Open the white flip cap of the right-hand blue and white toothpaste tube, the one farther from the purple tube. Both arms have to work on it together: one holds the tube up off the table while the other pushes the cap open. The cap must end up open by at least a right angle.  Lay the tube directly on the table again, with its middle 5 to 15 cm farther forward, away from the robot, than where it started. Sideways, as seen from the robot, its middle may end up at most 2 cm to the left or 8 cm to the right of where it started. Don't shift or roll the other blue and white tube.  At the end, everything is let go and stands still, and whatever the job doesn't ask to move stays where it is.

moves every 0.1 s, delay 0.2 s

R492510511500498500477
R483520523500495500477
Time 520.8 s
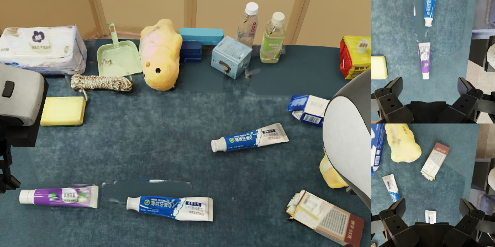C561 R565633306500600499500499400085e563548189 L437634305499600499500499400085e438549188

R472536537500493500481
R463549547498491500490
R459558553497491500500
R457562556496492500500
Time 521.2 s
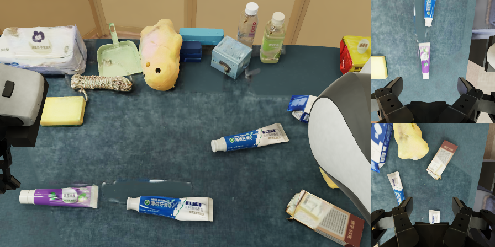C561 R561637312501600503504503400062e564546194 L437634305499600499500499400085e438549188

R458563558496492501500
R458564558496493501500
R459567556496493501500
R460569555497493501500
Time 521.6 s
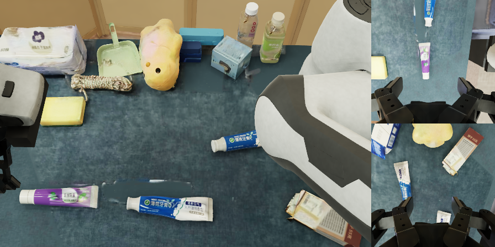C561 R551653327502600503514503401062e562541217 L437634305499600499500499400085e438549188

R463573552497492501500
R466576549497492500500
R473571541498494500500
R479565534498496500500
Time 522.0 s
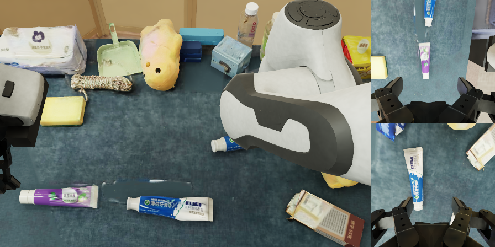C561 R541671340501600502520502402062e559543242 L437634305499600499500499400085e438549188

R486550525
R490536519
R493522514
R495512510
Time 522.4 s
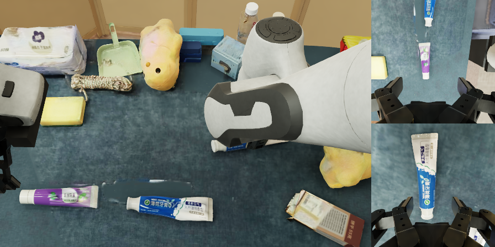C561 R536688348500600500524500403062e556550261 L437634305499600499500499400085e438549188

R496506507
R497505505
R497505504
R497506503
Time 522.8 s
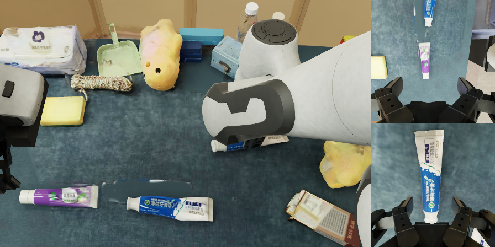C561 R535691351500600500525500403062e556552265 L437634305499600499500499400085e438549188

R498505502
R499504501
hold
hold
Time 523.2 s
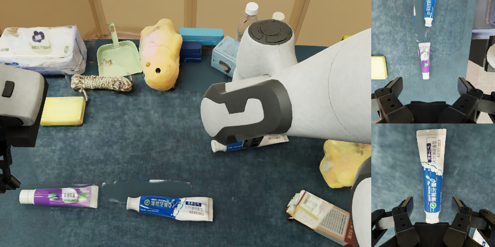C561 R534692351501600500525500403062e555553266 L437634305499600499500499400085e438549188

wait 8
R500509499
R500517499500499500500
R500524499
R500528498
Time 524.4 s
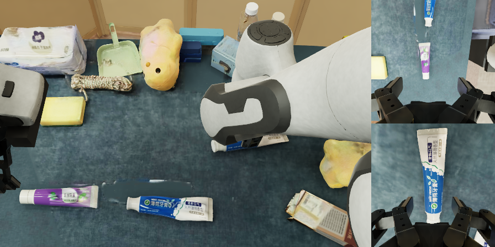C561 R534693352501600500525500403062e555553267 L437634305499600499500499400085e438549188

R500526498
R500521499500499500500
R500517500
R501514501
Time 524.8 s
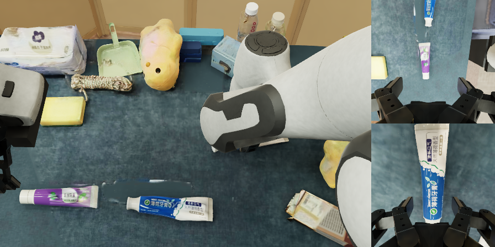C561 R534699351501600500526500403062e555556271 L437634305499600499500499400085e438549188

R501513501
R501512501
R501511501
R501511502
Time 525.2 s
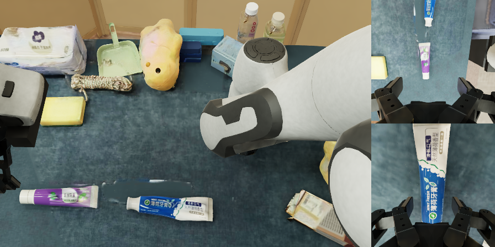C561 R534702351500600500526500404062e555557273 L437634305499600499500499400085e438549188

R502509502
R502507502
R502506502500500499460
R502505503500500499460
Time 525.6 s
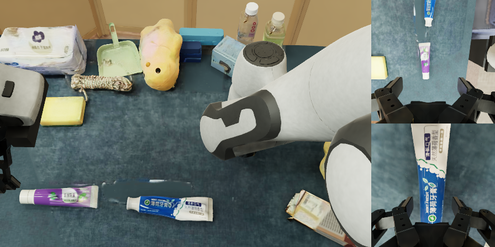C561 R533704351500600500526500404062e554558274 L437634305499600499500499400085e438549188

R502505503500500499460
R501504503500500499460
R501503502500500499462
R501504501499500500469
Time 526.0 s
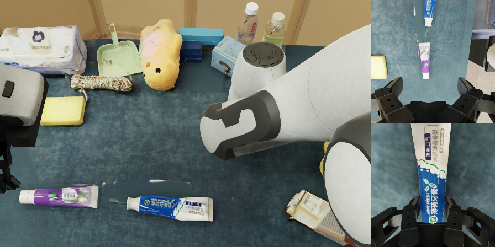C561 R534704351501600500526500404034e554559274 L437634305499600499500499400085e438549188

R501504501499500500470
R501504501499500500470
R501504501499500500470
R501503501
R501503501
R501503500
R501503500
R501503500
R501503500
R501495500 L512506508502498492500
R501487500 L523512516503495484500
R501481500 L542524530504494477500
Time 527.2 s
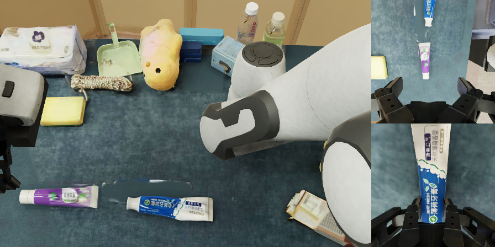C561 R534704351501600501526500404030e554559274 L437634305499600500500500400085e437549188

R501474499499499500490 L554534540504493474500
R500468498 L562543546504493474500
R500463497 L565547548503493474500
R501460496500498500490 L565549548503493474500
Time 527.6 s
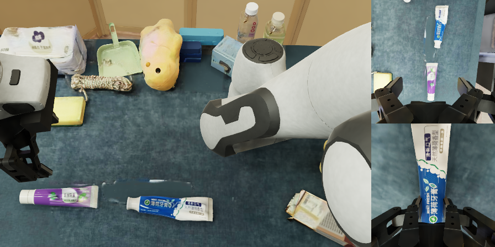C561 R534703353501600500526500403030e554558274 L449638313521598505507504400085e435546195

R501459495 L563549549503493475500
R501459494499497501490 L560549549504493475500
R501460494499497501490 L559548551504493476500
R502461496499496501490 L559549553504493477500
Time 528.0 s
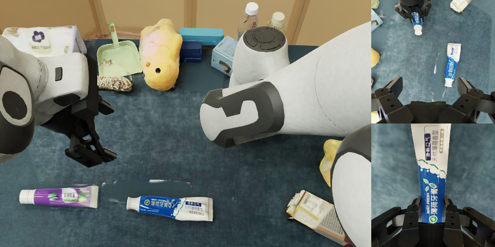C561 R534697354502600501526501403030e555556271 L471649325548587511516504401085e433542214

R502462498499497501490 L558551554505493478500
R503468501499497502490 L558555554505493478500
R504473504499497502490 L558558553505493478500
R503479501498498502490 L550553545504496485500
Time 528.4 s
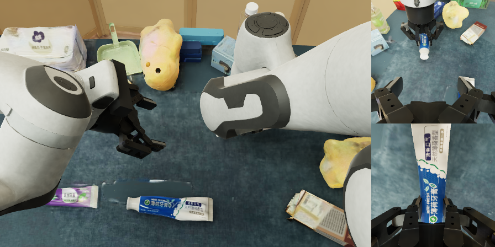C561 R535690356503600501527501404030e555554268 L491661337569570518524502403085e439542237

R502482497498498502490 L541549538503498492500
R500485494498498502490 L530536528502499497500
R499486493498498502490 L522524520
R498486493498498502490 L513513513
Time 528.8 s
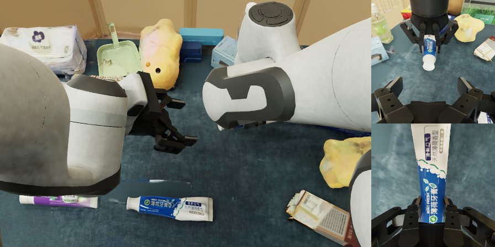C561 R536687358503600502528501404030e556553267 L506675347577559524530500404085e451548257

R498486493498498502490 L507507509
R498487494 L504503506
R499489495 L503503504
R499493496 L503503503
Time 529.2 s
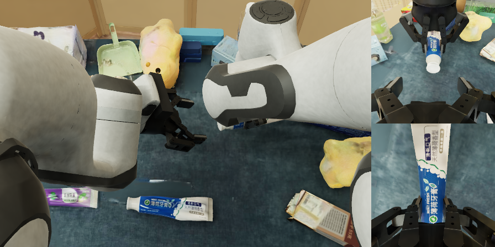C561 R536686357502600500529499404030e556553266 L509679350577559524530500405085e455552262

R500497496 L502503502
R500501496 L502503502
R501503496 L502503501
R501503497 L502502501
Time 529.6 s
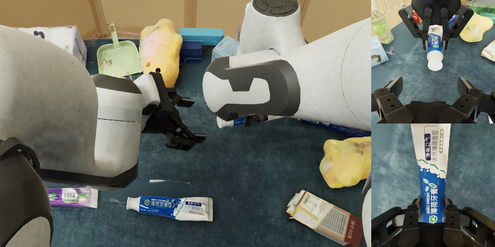C561 R536683357501600500529499404030e556552264 L510679350578558525530501405085e455552263

R500502499
hold
R500500502
R500500503
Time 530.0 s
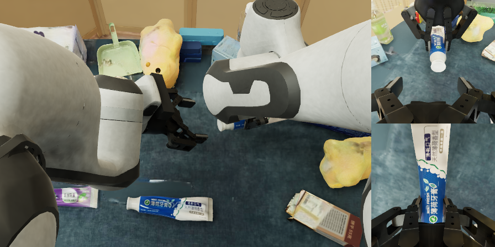C561 R536684356501600499529498404030e556552264 L510680351578558525530501405085e455553264

R500500503
R499500502
R499500502
hold
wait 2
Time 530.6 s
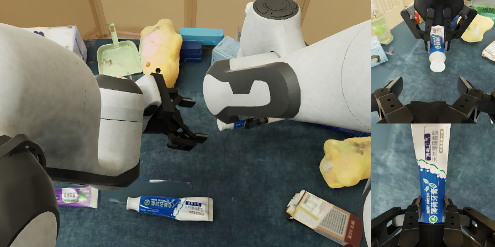C561 R536684356501600500529499404030e557552264 L510680351578558525530501405085e455553264

hold
L511506506
L523513512
L531519516
L531520519
L528519521
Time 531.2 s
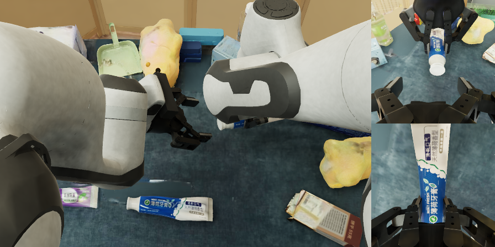C561 R536684356501600500529499404030e557552264 L514680352579556525530500405085e456554265

L516515521
L507510520500499503500
L499508517499499503500
L495506513499499503500
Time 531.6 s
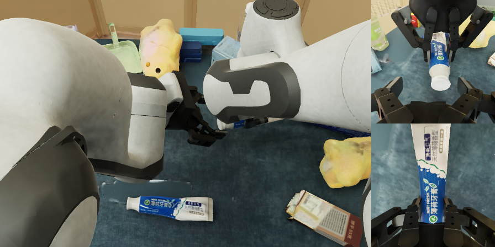C561 R536684356501600500529499404030e557552264 L522684356580555524528500404085e460558270

L490505509499499503500
L487505506498499503500
L483505505498499503500
L480505505498499503500
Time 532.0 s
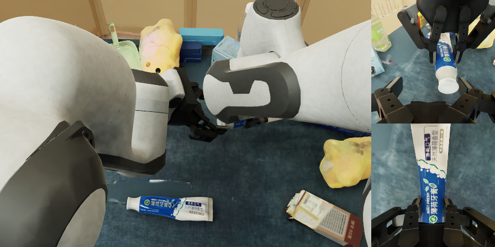C561 R536684356501600500529500404030e556552264 L522684358580555525529501404085e461559271

R501501498 L477504509498500503500
R501501497 L475503513498500503500
R501501497 L475503518499499503500
R502501497 L477503523499499503500
